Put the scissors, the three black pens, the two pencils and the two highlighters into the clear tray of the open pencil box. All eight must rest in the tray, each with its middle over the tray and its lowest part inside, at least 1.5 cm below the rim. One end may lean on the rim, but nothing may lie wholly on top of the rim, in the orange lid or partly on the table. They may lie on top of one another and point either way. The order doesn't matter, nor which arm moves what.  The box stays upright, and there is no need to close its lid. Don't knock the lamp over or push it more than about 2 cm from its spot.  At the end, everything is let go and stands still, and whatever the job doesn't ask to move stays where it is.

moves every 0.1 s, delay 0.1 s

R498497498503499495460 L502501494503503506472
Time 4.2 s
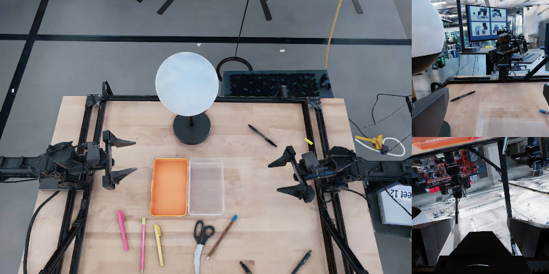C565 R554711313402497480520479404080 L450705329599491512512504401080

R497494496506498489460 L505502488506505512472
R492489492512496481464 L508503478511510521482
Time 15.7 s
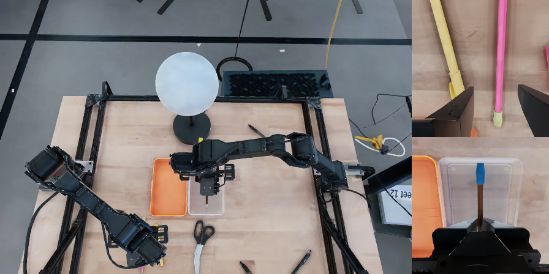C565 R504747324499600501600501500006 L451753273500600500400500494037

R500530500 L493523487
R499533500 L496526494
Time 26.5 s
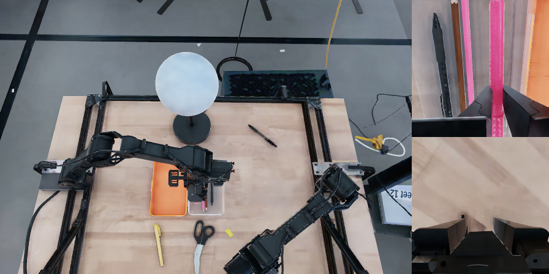C565 R538757259498600500579501561038 L495752319499600500400499501009

R511500454499501500500 L500518500
R509501462 L500513500
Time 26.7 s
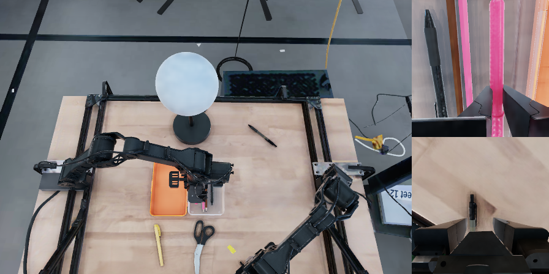C565 R540757249498600500579501561038 L495756319499600500400499500009

R504509479 L501505500500500499515
R502516491 L500503500500500500515
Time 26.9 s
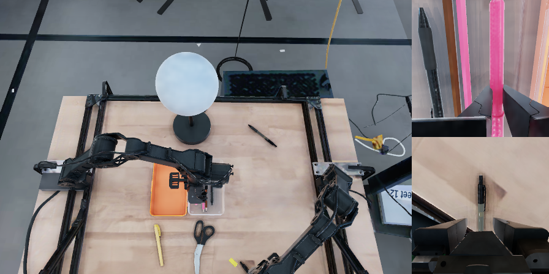C565 R542757243498600500580502560038 L495758319499600500400499500010

R500516498 L499500499500500500512
R501511500 L500499499
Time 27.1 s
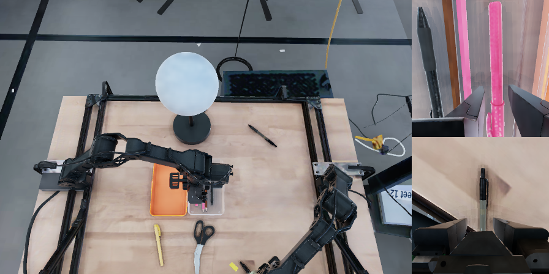C565 R542761241498600500580502560038 L495759319499600500400499500022

R500505500500500500462 L499488499
R500502500500500500462 L499476499
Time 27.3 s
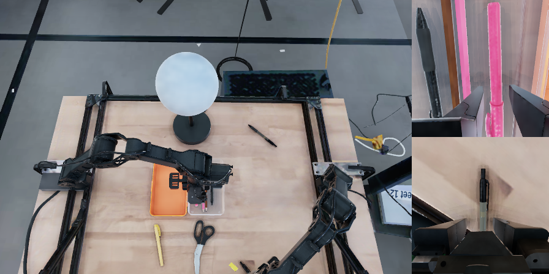C565 R542762241498600500580502560032 L495758319500600500400500501022

R500501500500500500475 L494473492500500500517
R501501500501500500491 L489477485500499500517
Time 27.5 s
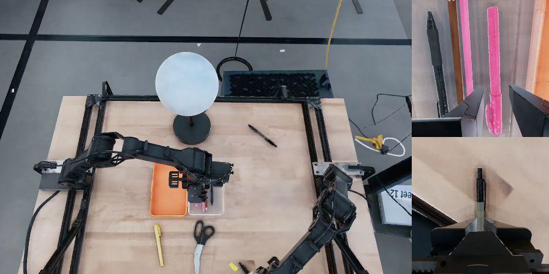C565 R542762241498600500580502560009 L494753318500600500400500501025

R501501501501500500491 L480488469499497500510
R500501500500500500491 L472497458499495500500
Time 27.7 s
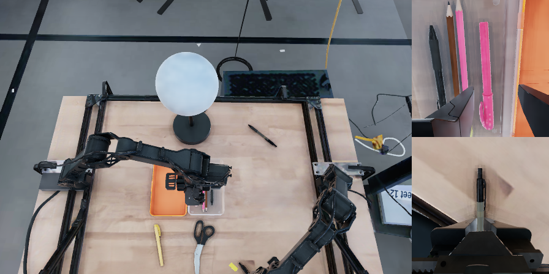C565 R542762241498600500580502560009 L492749314500600500400500500038

R500490503 L466501449499494501500
R499478505 L464500446499492500500
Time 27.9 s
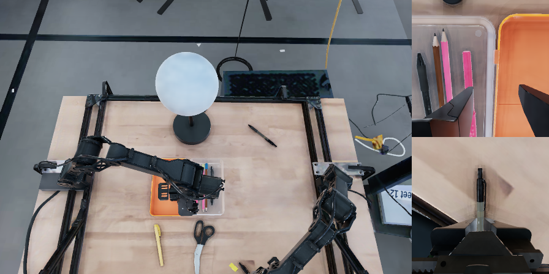C565 R542762241498600500580502560009 L486748305500600500400500496039

R490467521500503500491 L464504446500492500500
R482461536500505500491 L465508446500492500500
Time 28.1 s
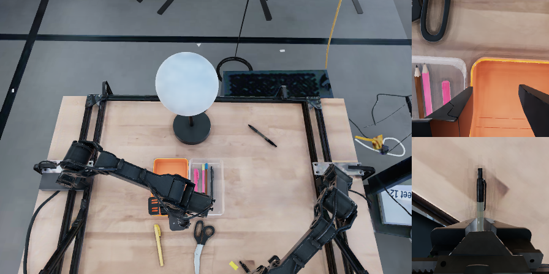C565 R542757243498600500580501559009 L479749294500600500400500491039

R475470552500510500491 L467515449500493501500
R473481559500513500491 L468519452499494500500
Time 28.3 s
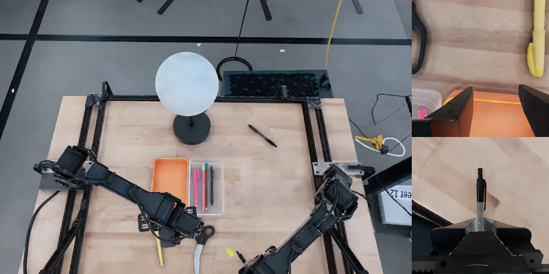C565 R537750252499600500583501555009 L472751283500600500401500486039

R471491562500516500491 L475518464499496500500
R470495562500518501491 L482516474
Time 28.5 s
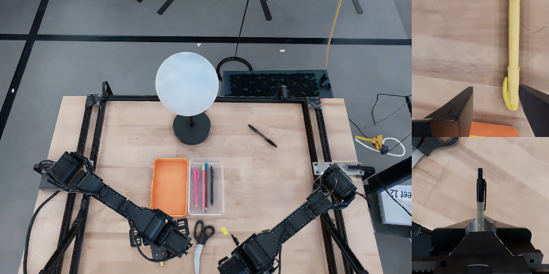C565 R532747264499600501588501547009 L466754274500600500402500482039

R471498563500519500491 L492508488
R470498563500519500491 L497503496
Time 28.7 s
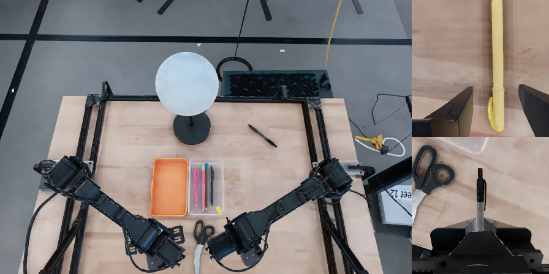C565 R526747276499600501594501535009 L463757270501600500402501481039

R470498563500519501491
R470498563500518501491
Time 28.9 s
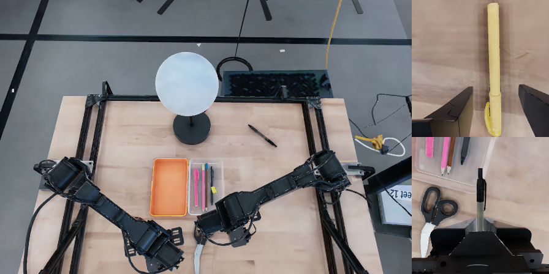C565 R520746289499600501598501522009 L463757270501600500402501481039

R471498561500515500491
R472498559500513500491
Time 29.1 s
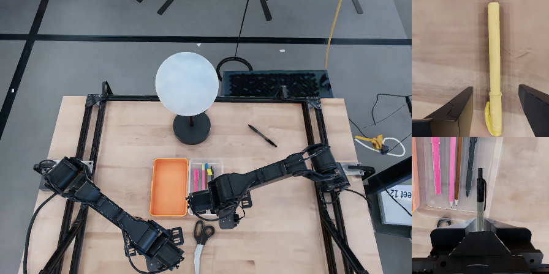C565 R514746302498600501600501510009 L463757270501600500402501481039

R478498546500509501491
R484499533500505501491
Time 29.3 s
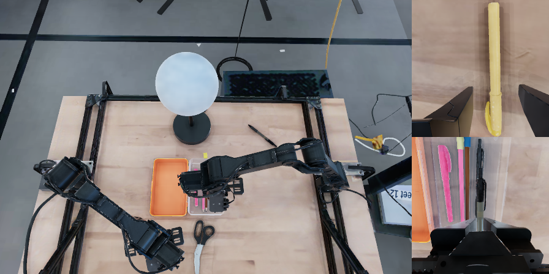C565 R510746313499600501600501501009 L463757270501600500402501481039

R491498516
R497499505
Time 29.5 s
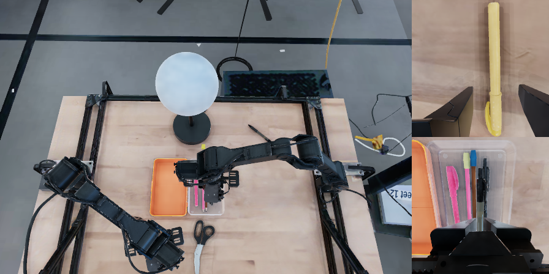C565 R507746319499600501600502499009 L463757270501600500402501481039

hold
hold
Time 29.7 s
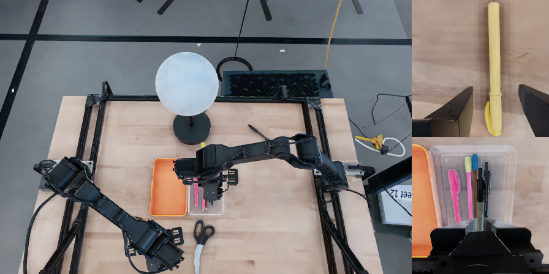C565 R507746319499600501600501499009 L463757270501600500402501481039

hold
hold
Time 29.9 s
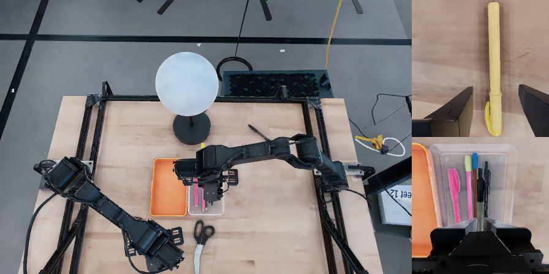C565 R507746319499600501600501499009 L463757270501600500402501481039

R500507500 L500509500
R499516500 L499517500
R500522500 L499517500
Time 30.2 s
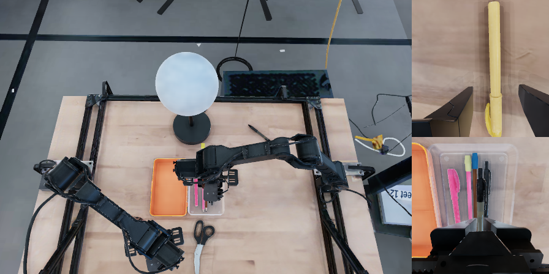C565 R507748319498600501600502499009 L463759270501600500402501481039

R500523500 L500513500500500501500
R500517500 L500506500500500501462
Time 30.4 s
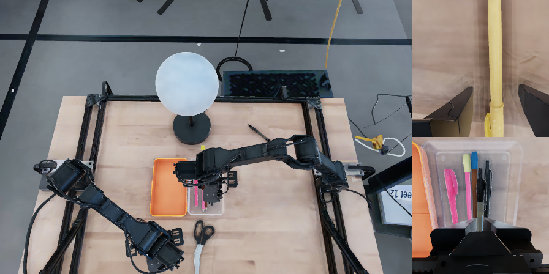C565 R507753319498600501600502499009 L463762270500600500402500481039

R499512500 L500502500500500500462
R499505500500500500514 L500501500500500500474
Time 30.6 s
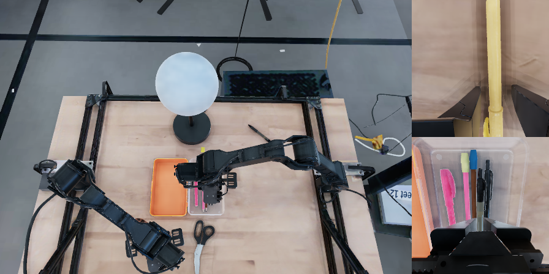C565 R507756319499600501600502499009 L463763270500600500402499481018

R500503500500500499512 L500501501501500500492
R500499500500500500510 L500501501501500500493
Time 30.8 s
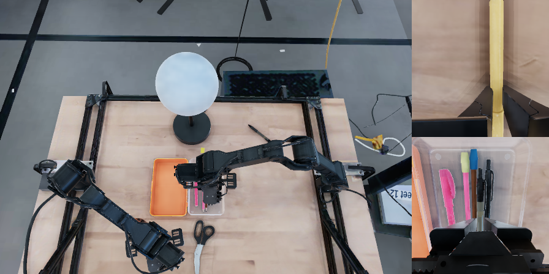C565 R507757319499600501600501499015 L463763269500600500402500481009

L500501501500500500493
R502489501 L500489501
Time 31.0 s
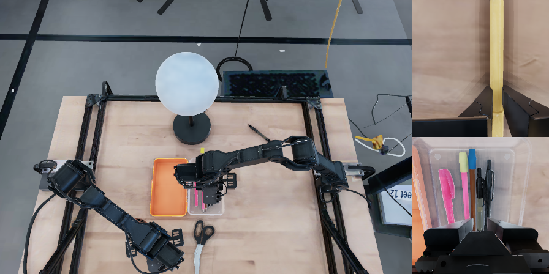C565 R507757319499600501600501499020 L463763269500600500402500481009

R502478503 L500477502
R511474513500497500519 L505462505
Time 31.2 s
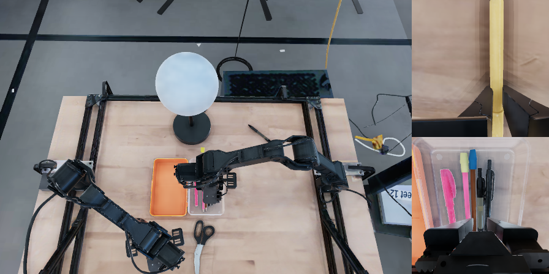C565 R507754320499600501600502499020 L463761270500600500402500481009

R521477522500494499519 L507454510
R533489535501488499511 L517468523500502499493
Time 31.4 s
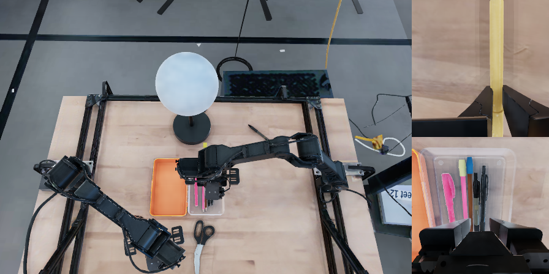C565 R510749323499600501600501501033 L464753271499600500402499481009

R540497543501484499500 L524487533500504500493
R543503547502479498500 L534498546501506500493
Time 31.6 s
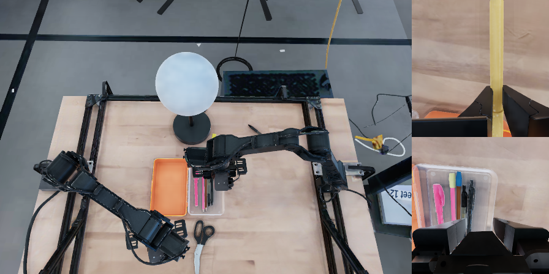C565 R517747330500600501599500510038 L467748276500600500402500483009

R543502547502476498500 L539499553501507499493
R544504547502475498500 L542499557501508499493
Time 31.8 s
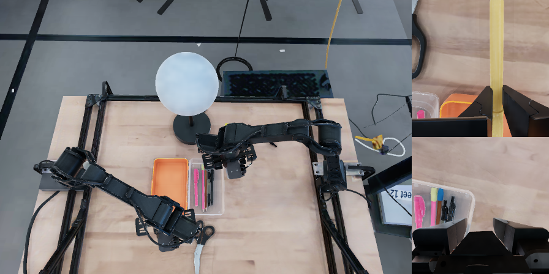C565 R525747339501600502597499525038 L474748286499600500401499487009

R544506547502475497500 L542498557500508500493
R543510547502475497500 L541498555500507500493
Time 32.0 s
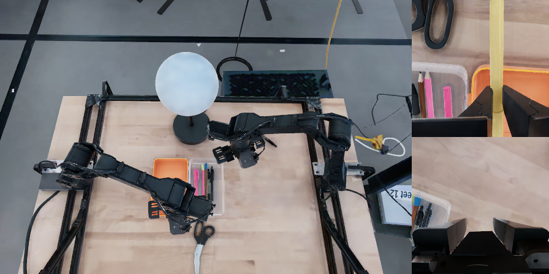C565 R534748349502600503591497541038 L483748297500600500400500492009

R543512546502476498500 L539497553500506499493
R541514544501481499500 L530498541501505499492
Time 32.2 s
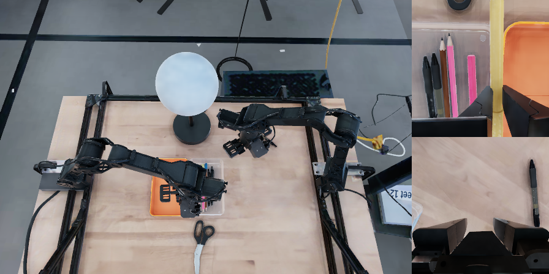C565 R543750358503600504582495556038 L491748309499600500400499497009

R539515543501484499500 L522498530501503500492
R530513532501490499500 L511499514
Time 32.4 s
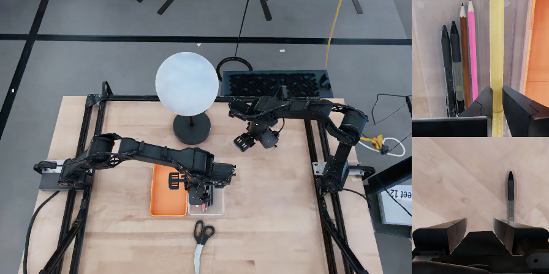C565 R551753367503600505574494567038 L497748317500600500400500500009

R521510523501494499500 L504499505
R509505511
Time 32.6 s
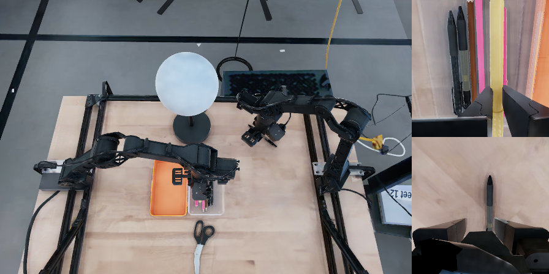C565 R557756373503600506570494571038 L498748319499600500400499500009

R503502503
hold
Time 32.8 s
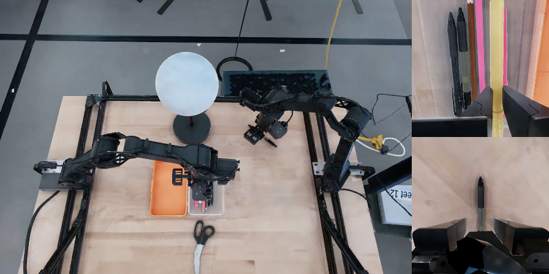C565 R558756375504600506569493572038 L498748319499600500400499500009

hold
hold
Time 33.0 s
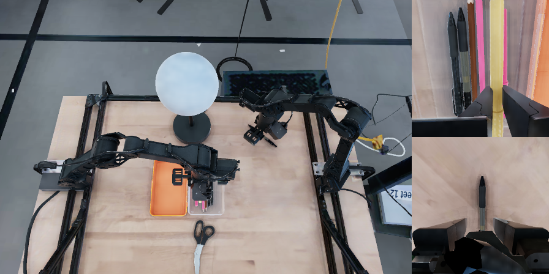C565 R558757374504600506568493573038 L498748319499600500400499500009

hold
R504506496 L501508499
R508513491 L500516499
R506514493 L499523500
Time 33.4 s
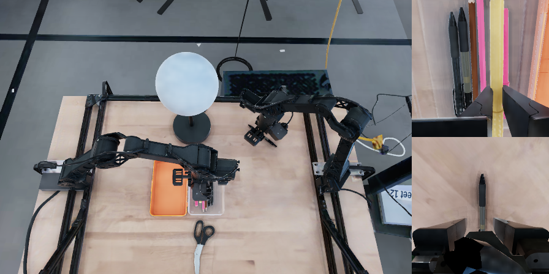C565 R560759373504600506569493572038 L499750319499600500400499500009

R502512498 L500524501
R500506500500500500461 L500519501
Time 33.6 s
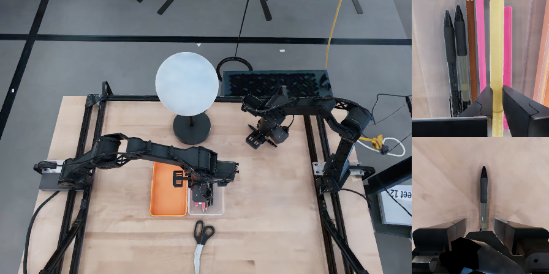C565 R560761372504600506569493572038 L498754319499600500400499500009

R500503500499500500461 L500513500
R500501500500500500474 L499506500500501500515
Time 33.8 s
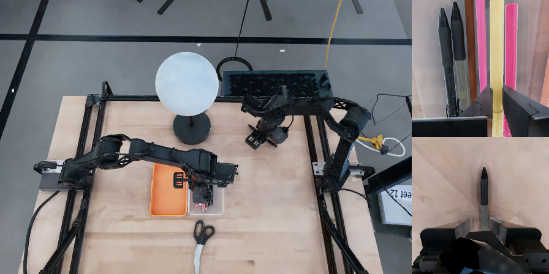C565 R560762372504600506569493572018 L498757319499600500400499500009

R500500500500500500491 L500502500500501500515
R500501500500500500491 L500500500499500500512
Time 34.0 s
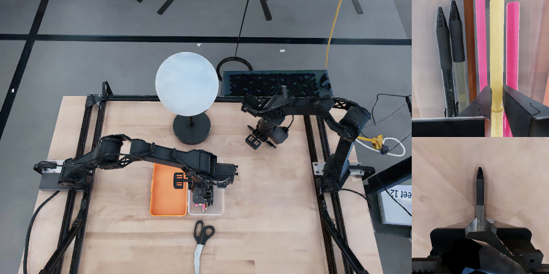C565 R561762372504600506569493572010 L498758319499600500400499501015

R500500500500499500491
R498489498 L499490497
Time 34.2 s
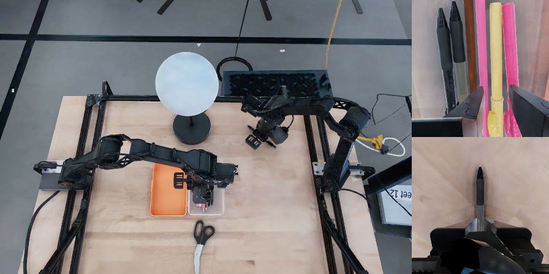C565 R560762372504600506569493572010 L499758319499600500400499501022

R497478497500501500491 L499480494
R484467483500505501491 L499475474500504500523
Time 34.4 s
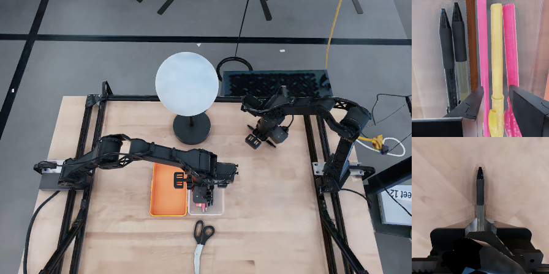C565 R560760372504600506568493573010 L499756318500600500400500501022

R473463469499509501491 L498478457500507500523
R462470456499516502491 L499486443500510500515
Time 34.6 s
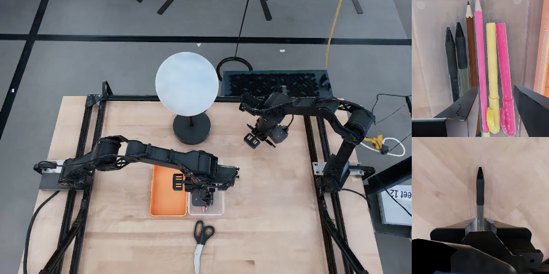C565 R556753368504600505571493570010 L498751312499600500400499504037

R458481451499522503491 L499494439500512500500
R454491448498526503491 L498504438500514500500
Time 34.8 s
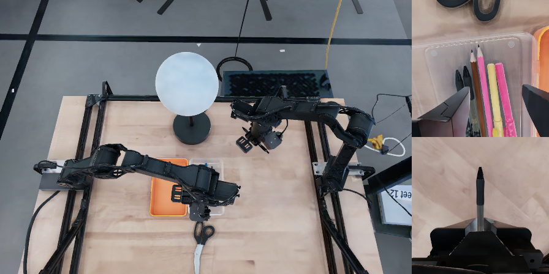C565 R549747359504600505579494561010 L498748300500600500401500512045

R454495449498528503491 L498509437500515500500
R454497448498528503491 L500515442500512500500
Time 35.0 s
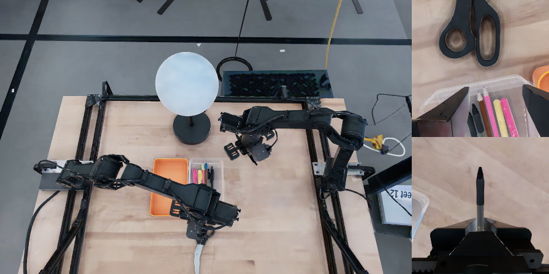C565 R539746349502600504589497545010 L498750288500600500402500522045

R454498448498528503491 L499519446500510500500
R455498450498525502491 L500518461500506500500
